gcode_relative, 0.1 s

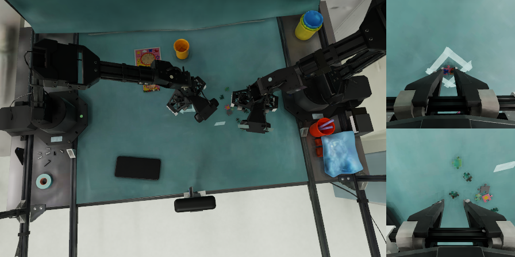R -34 -228 41, 1 0 -100, 22 98 0, 33. L 17 -6 15, 0 0 -100, -63 78 0, 17. Camera -271 -8 861, 21 -1 -98, -10 -100 -1

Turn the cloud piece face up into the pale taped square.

T1 G91 G1 X0.0 Y0.0 Z0.0 A0.0 B0.0 C0.0 S33.1
T2 G91 G1 X6.0 Y8.2 Z0.8 A0.1 B0.0 C2.8 S13.4
